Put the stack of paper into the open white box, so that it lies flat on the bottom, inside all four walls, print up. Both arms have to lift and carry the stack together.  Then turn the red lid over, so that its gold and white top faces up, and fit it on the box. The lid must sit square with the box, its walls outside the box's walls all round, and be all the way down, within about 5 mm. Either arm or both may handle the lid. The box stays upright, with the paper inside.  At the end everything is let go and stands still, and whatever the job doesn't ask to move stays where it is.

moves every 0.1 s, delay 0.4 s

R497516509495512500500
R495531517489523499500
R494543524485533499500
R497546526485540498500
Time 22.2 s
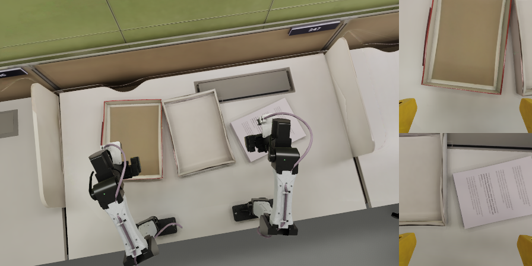C577 R562780310492588546599500516094 L432782288492589545599501515094

R499544526486543497500
R499542526487544497500
R498540527488544496500
R496535528490543496500
R494533529491543496500
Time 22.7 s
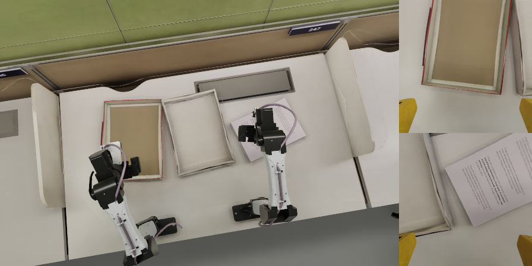C577 R557799320507597523598498480094 L432782288492589545599501515094

R493534529491542496500
R493537528492542496500
R491538528494541497500
R490540526496539498500
R490543524498537500500
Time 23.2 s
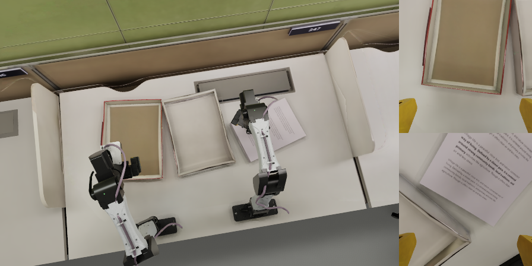C577 R555817330516599495578484440094 L432782288492589545599501515094

R493549518496526499500
R494553514493516498500
R497536511495509498500
R499517509499505499500
R499499510504503500500
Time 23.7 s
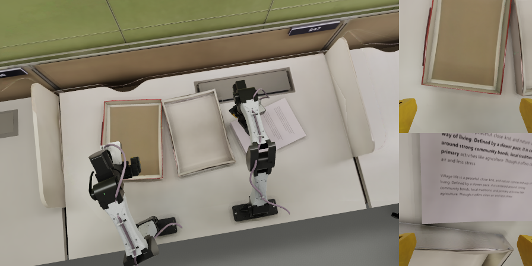C577 R552837339513596476545472415094 L432782288492589545599501515094

R499494511505502500500
R500494509505502500500
R500494509504502500500
R500496506503501500500
R501497504
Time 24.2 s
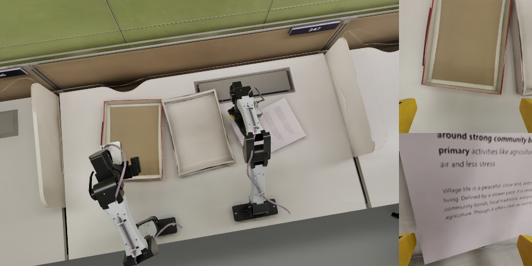C577 R551848340513594468540465415094 L432782288492589545599501515094

hold
hold
hold
hold
hold
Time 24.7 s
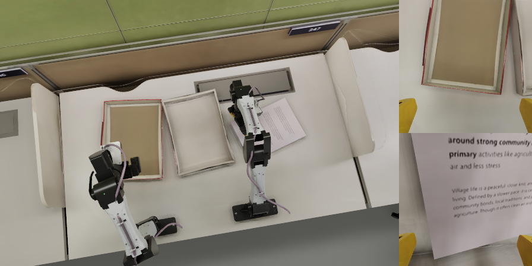C577 R551847342513595471538469413094 L432782288492589545599501515094

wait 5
R500507500
R500516500
R501521496
R502522492497500499500
R504516486496500499500
R506510482497500499500
R508503478497498499500
R508496475498495499500
R509497472499491499500
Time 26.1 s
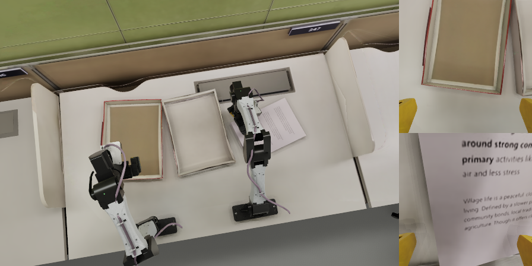C577 R551853342512596473538470413094 L432782288492589545599501515094

R511497467498488499500
R515497458496485498500
R519498454496482498500
R517499462495484497500
R520499461495483497500
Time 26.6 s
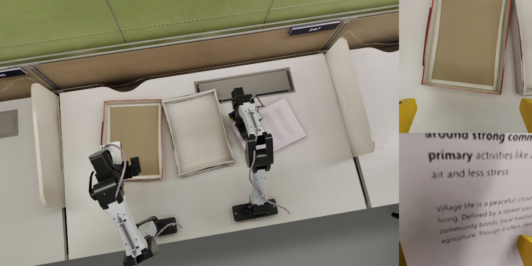C577 R553854334512596476544473414094 L432782288492589545599501515094

R523503459495481497500
R529502451494479496500
R532502451494478495500
R534502453495477495500
R536502454495476495500
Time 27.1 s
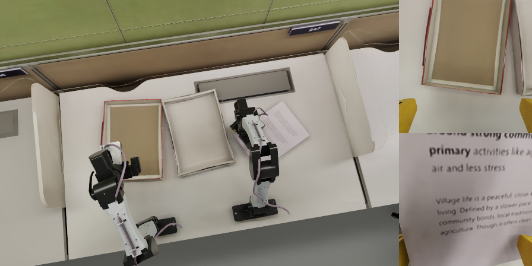C577 R557853322515597480557476422095 L432782288492589545599501515094

R538502456494476495500
R540502457494476494500
R541503459494475494500
R543502460494474493500
R542502464494475493500
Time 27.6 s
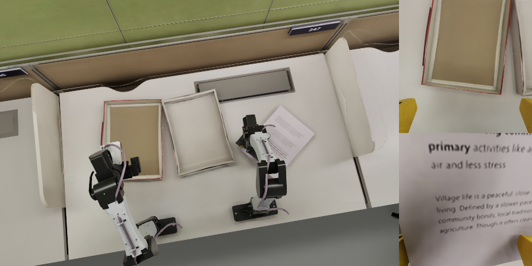C577 R566852306518597486574477437095 L432782288492589545599501515094

R538502469494477494500
R533502473493479494500
R523502479493484494500
R520502482493486494500
R519502483494488495500
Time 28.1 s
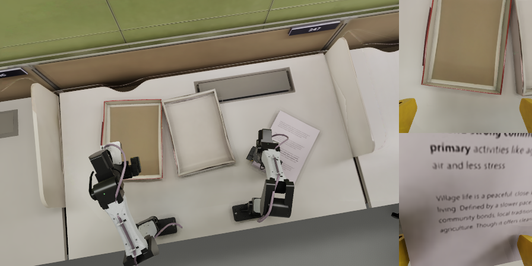C577 R581853293522597492587477457095 L432782288492589545599501515094

R520503482494490495500
R518503483494491495500
R516503484494492495500
R516502485495492495500
R516502485495493495500
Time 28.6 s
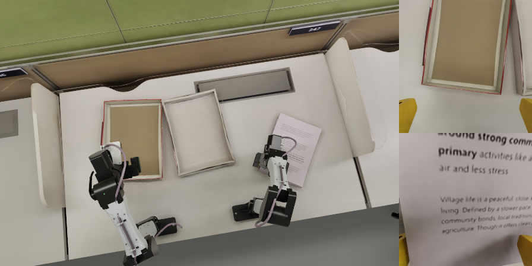C577 R586852289523597494592476468095 L432782288492589545599501515094

R515502485495493495500
R512503487495494495500
R509503488495496495500
R508503489495497495500
R507503489495498495500
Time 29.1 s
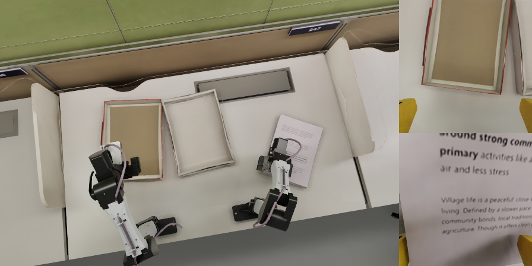C577 R590852287524597496593476474095 L432782288492589545599501515094

R507503489495498495500
R507503489495498496500
R507502489495499496500
R505501492496499497500
R503501495497499498500
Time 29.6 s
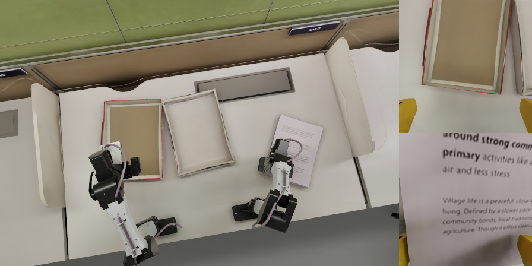C577 R590853287525597497594475476095 L432782288492589545599501515094

R501501497
hold
hold
hold
R492496502
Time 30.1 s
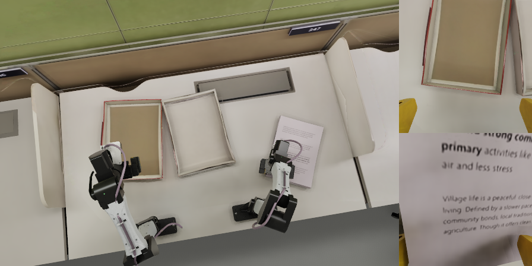C577 R592853284529596494593471479095 L432782288492589545599501515094

R484491503
R483479506
R483469514506502502500
R499465529512503505500
R511468537514502509500
R514475535512501511500
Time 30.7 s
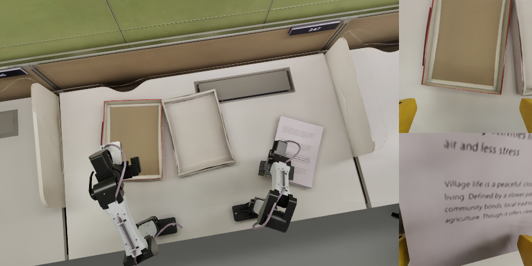C577 R590852280530594486593467483095 L432782288492589545599501515094

R515485534511498515495
R516493536512496518495
R516495537512495519500
R517495541514495519500
R520494545516495519500
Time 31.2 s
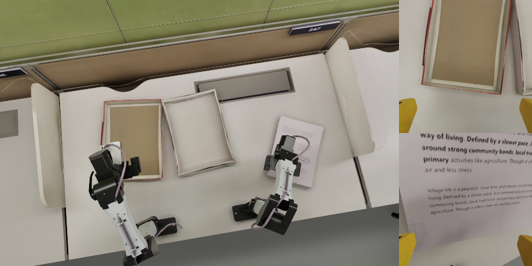C577 R598841287529595491592470475092 L432782288492589545599501515094

R519494544516495518500
R519494544517495518493
R519494545517495518493
R519494544517496518500
R519494545517496518500
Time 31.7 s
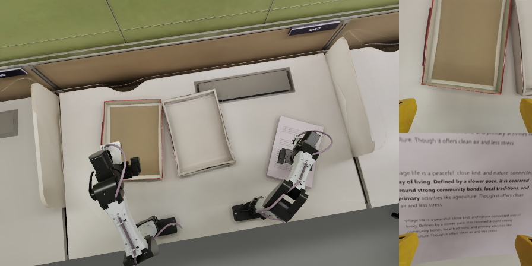C577 R611841295513599497595487472090 L432782288492589544599501515094

R521493545517496518500
R520492545518497516500
R522493545519497516494
R520493545518498516494
R520494544518498515500
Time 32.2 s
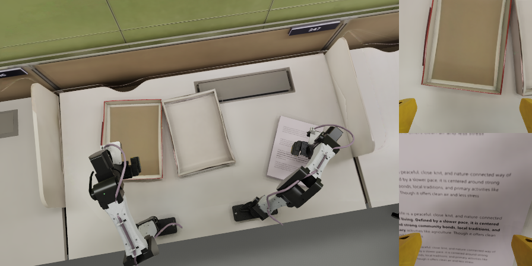C577 R626842306495600506596506472084 L432782288492589544599501515094

R511493537516498513500
R507495534516498511500
R505496531515499509500
R504498530514499509500
R502498527512500509500
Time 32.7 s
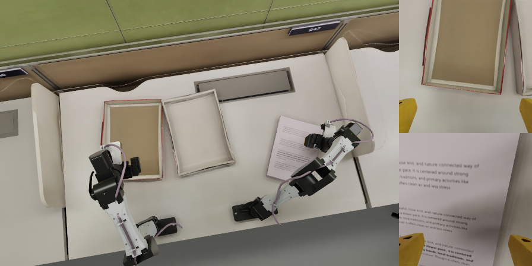C577 R637843314483598514594520473078 L432782288492589544599501515094

R501497526512500508500
R500496525512500508500
R500495524512500508500
R500495524512500507500
R500496523511500507500
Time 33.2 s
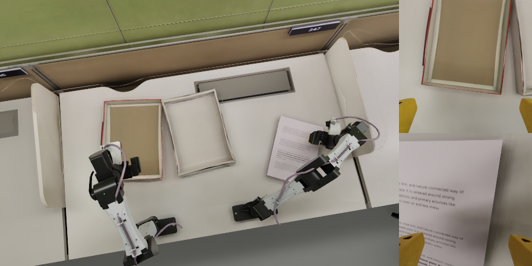C577 R641845319478596518593526475078 L432782288492589544599501515094

R498494522511500507500
R497493521511500506500
R495492519511500506500
R494491519510500505500
R494492518510500505500
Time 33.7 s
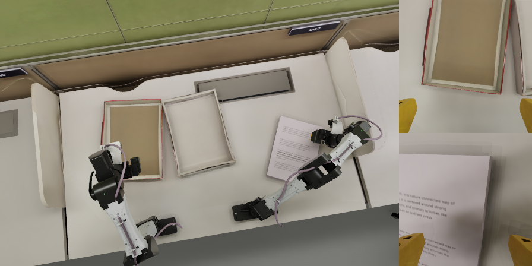C577 R644847321476595519593529475078 L432782288492589544599501515094

R494492518510500506500
R494493517509500505500
R493495513507500505500
R494496510505500504500
R495497507504500503500
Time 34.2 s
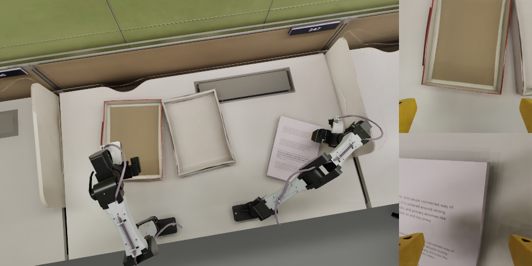C577 R644846322475594522592530476078 L432782288492589544599501515094

R496499504
R498500502
hold
hold
hold
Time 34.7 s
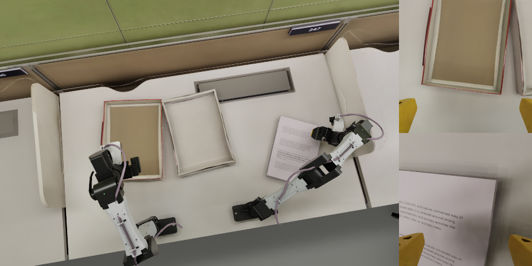C577 R643845325471591528591536478078 L432782288492589544599501515094

R500509498
R500518496499501500500
R497523495
R495523495
R491516498
R486511500
R480505501498499501500
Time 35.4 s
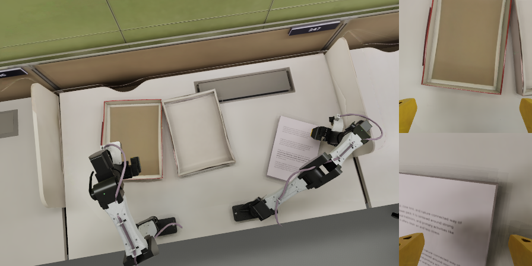C577 R643848325471591529591536478078 L432782288492589544599501515094

R476497507499497500500
R468497510498494501500
R465497512498492501500
R459497514499489501500
R449497518500486502500
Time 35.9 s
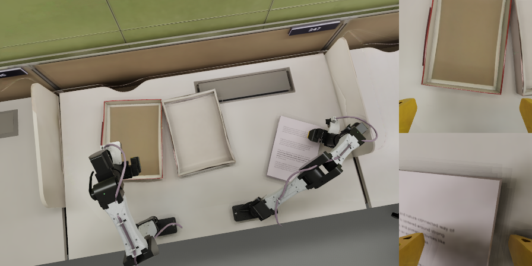C577 R641852325471591529591536479078 L432782288492589544599501515094

R453496515500487503500
R450496514500486503500
R448496511501485503500
R456496508501488503500
R452496508500486504500
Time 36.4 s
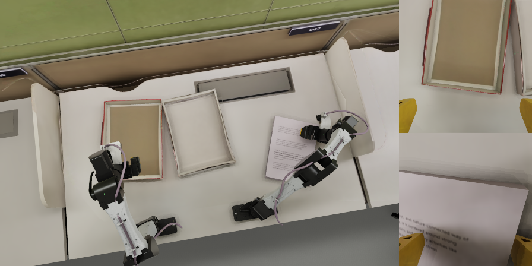C577 R630853330470593523594533491078 L432782288492589544599501515094

R450496507500486504500
R456496505500488504500
R454496503500487504500
R456496501500488504500
R457496500500488504500
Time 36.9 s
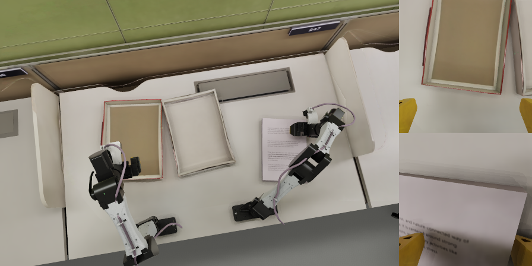C577 R620853333468593519595532504078 L432782288492589544599501515094

R464496500500491504500
R468496499500492504500
R470496498500492504500
R469496498500492504500
R468496498500492504500
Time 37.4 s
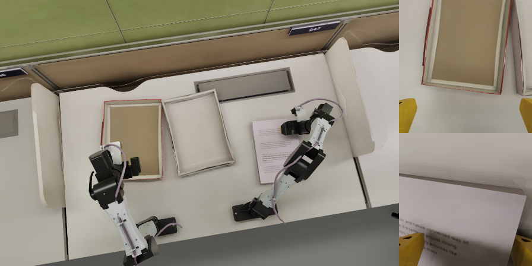C577 R609853335465593514593532516078 L432782288492589544599501515094

R469496497499493504500
R471496497499494504500
R472496497499494504500
R473496497500494504500
R475496496500495504500
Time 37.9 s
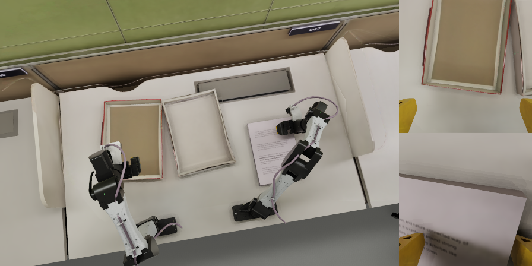C577 R605853336464593512592532522078 L432782288492589544599501515094

R477495496499496504500
R479496496499497504500
R480496496499497503500
R480496496499497503500
R480495496499497503500
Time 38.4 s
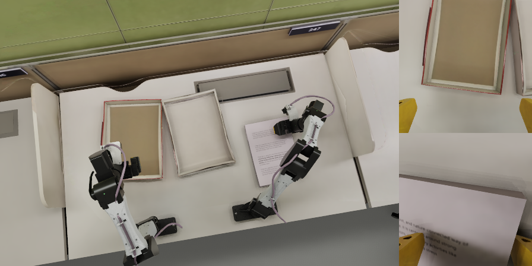C577 R602853336464593511591533525078 L432782288492589544599501515094

R484496497499498503500
R492496498
R497496498
R498496499
R499497499
R499497500
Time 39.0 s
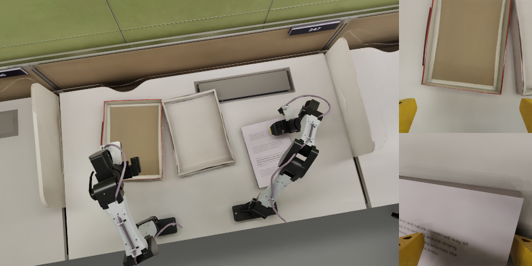C577 R598853335462592509590534528078 L432782288492589544599501515094

R500497500
R501498500
R501498500
R501498501
R502499501
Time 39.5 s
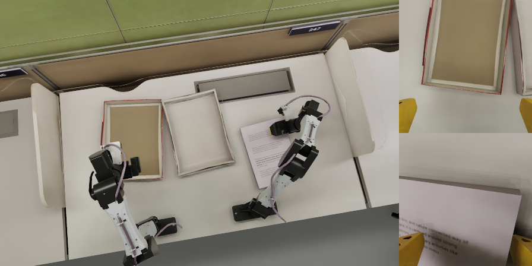C577 R597852335460591509589536528078 L432782288492589544599501515094

R502499501
R502499501
R502499501
R502499501
R504496501 L514505501499500499500
R506492502 L528511503498500497500
R508489503 L538515503497499496500
R509491505 L526507501500497497500
R512487507503500498500 L525505501500495498493
R514482508503500498500 L530506502500495498493
R515477508504500498500 L538510503500496497500
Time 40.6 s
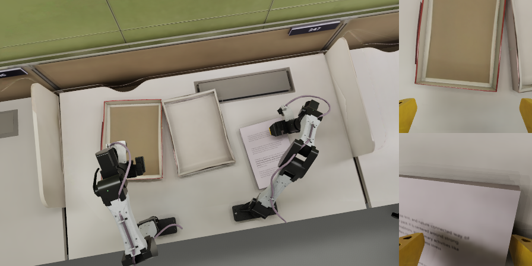C577 R597850334459591507589538527078 L440787289497592540599498512094

R516484509505500497500 L525507501500495497500
R516490506504500497500 L524507500500494497500
R516493502503500496500 L528508502500494497500
R518493499502500496500 L537511503499495496500
R518495500503500496500 L525508502500494497500
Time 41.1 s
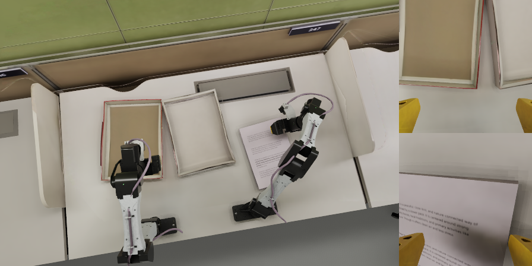C577 R597844334458590506588539527078 L454792290501593536599495512088

R520495499503500495493 L525510504499494497492
R521494498503500495493 L529514505498495497492
R522494496502500495500 L537517505497496497500
R521496497501500495500 L525513503497495498500
R521497497501500494500 L525512504497495497500
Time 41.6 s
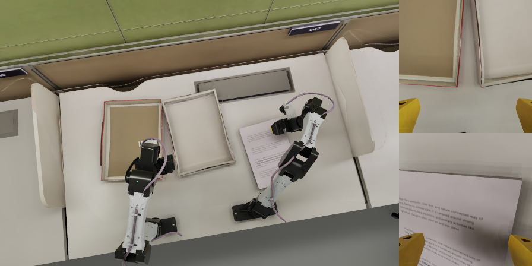C577 R597843333457590505588540527075 L465795291504593535599491513084

R522497497501499494500 L530512505498495497500
R523495495501500494500 L538516506497497496500
R524496497502500493500 L527513504498496497500
R524496497502500493495 L526513503498496497493
R523497495501499493495 L532513503497496497493
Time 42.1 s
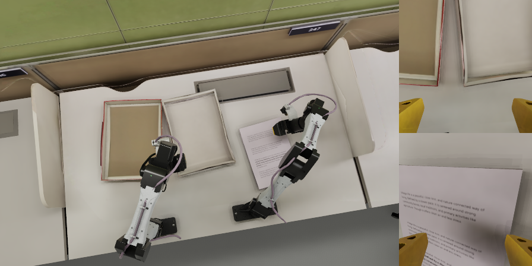C577 R597841331456590503587541526072 L479800292508595532598488514080

R523497493500499494500 L539517504496497496500
R522498495501499494500 L529512504497497497500
R523499495501499494500 L530508505499496496495
R523499494501499493500 L535507506499497495495
R523500492500500493500 L543510507499498494500
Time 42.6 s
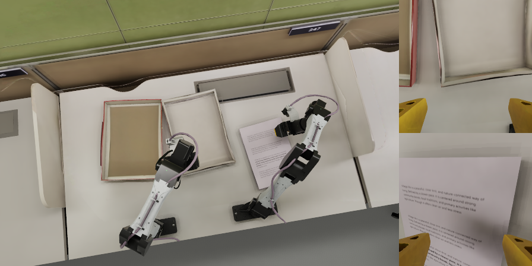C577 R599840328457590501588541525067 L492807293510596527598485515074

R522500494500500494500 L533504506499497495500
R521502491499500494494 L534501507500497494500
R521503490499499495494 L539500509500497493500
R522504488498499495500 L547504509500498492500
R520504489499499495500 L536503506499498494500
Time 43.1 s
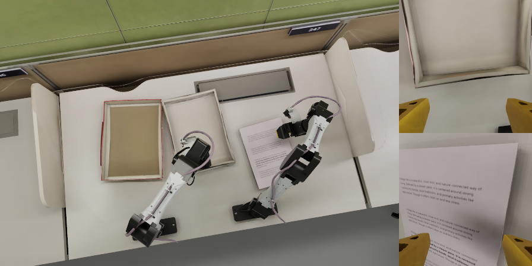C577 R601839326459591500588540525066 L505814294512597522597484518069

R520504489499499495500 L536502505499498494493
R519504488498499495500 L540502507500498493493
R520504487497499495500 L547505508499499492500
R518505488498499495500 L536503505499499494500
R519506488498499495495 L537503505498498493495
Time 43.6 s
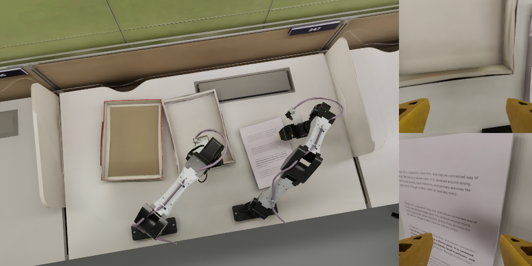C577 R603839324459591499588540525062 L516819295515597519596481519066

R519507488498499495495 L541502507499498493495
R520507487498500495500 L549505507499499492500
R518507489498500495500 L537504504499499494500
R519507489498499495500 L537505504498499494500
R519507489498499495500 L541504506498498493500
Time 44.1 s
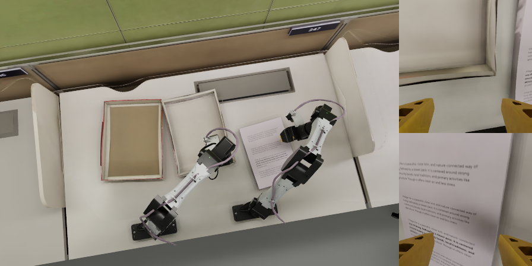C577 R604839321460592496589540524057 L530823297520597517595477521059

R519508487498499495500 L548507506498499492500
R518508488498499495500 L538506503498499493500
R519508489499499495495 L537508503498499493493
R519508489499499495495 L539509505498499493493
R520509489499499495500 L543512505498499493500
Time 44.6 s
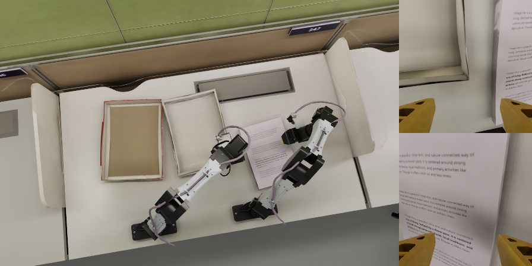C577 R605840318461592494589540523057 L544829299524596513594474522059

R519508491499499495500 L535510501498500494500
R519508492499499495500 L528511500498499495500
R518508492499499495500 L523509502499499495500
R518508491499499495500 L520509502500499495500
R518508491499499495500 L518510501500500496500
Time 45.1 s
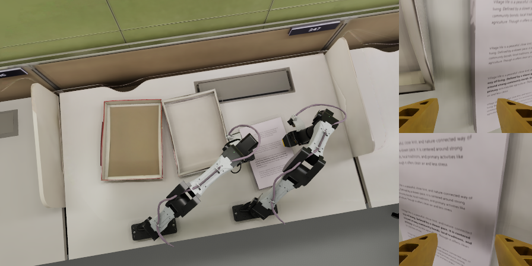C577 R606841316461592492589540523053 L556836300528596510593470523052

R517507492499499495500 L515509499500500497500
R517506493500500495500 L513510498
R517506494500500495500 L512509498
R517506494500500495500 L511510498
R517506494499499495500 L512509499499500498500
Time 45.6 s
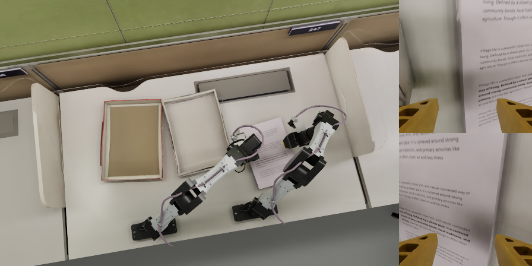C577 R607842314461592491589540522053 L560841301531594510591467524052

R517506493499499496500 L511508498
R517506494499499496500 L510506498
R516505494499500496500 L510502498
R516505494499500496500 L509501498
R516505495499500496500 L509501498
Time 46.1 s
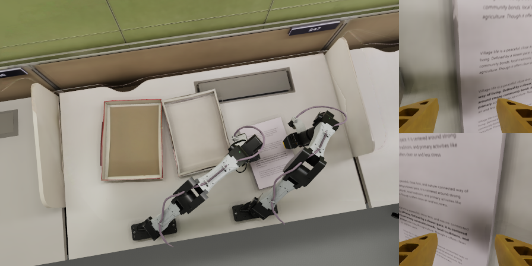C577 R607842314462592491589539522053 L562844301531595510591468525052

R516505495500500496500 L509501498
R513505496500499496500 L509500498
R509504499 L508500499
R503503499 L506497501
R502503500 L504496502
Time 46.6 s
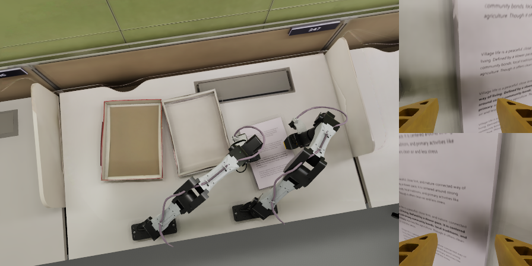C577 R609842313463592490590538522053 L562845301531595509591467525052

R501502501 L502497502
hold
hold
hold
hold
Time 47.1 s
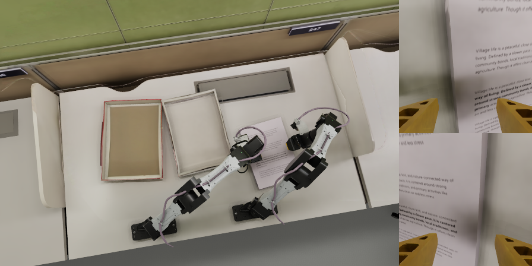C577 R611843312466594490591535523053 L564845301533594509591466525052

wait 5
R498510501 L501509500
R497519502 L502518499
R494525499 L500526497
R490527494496501503500 L496532494497500503500
R490519494497501503500 L492530491496500504500
R489515495497500503500 L493528491496500504500
R489513496498500502500 L495524492497500504500
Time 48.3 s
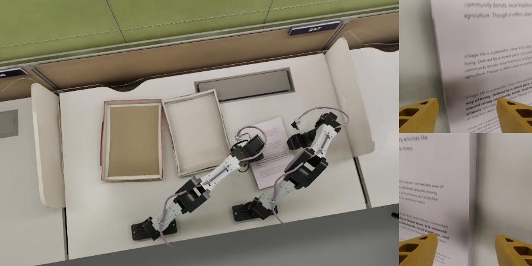C577 R613847314468594493591533524053 L567846303537592512589461524052

R490511497498500502500 L495520492497500504500
R488508495497501503500 L497517492497500504500
R486505495498501502500 L500512494498500503500
R487504496498501502500 L500508496
R483503494497501503500 L502505497
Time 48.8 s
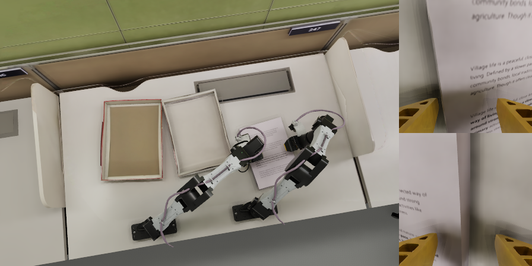C577 R612853313467594492591534524053 L568853303535593511590463524052

R481503494497500503500 L504504497
R482503494497500503500 L502505497
R480503494497500503500 L502504497
R479502494497500503500 L504503497
R480502494497499503500 L504503497
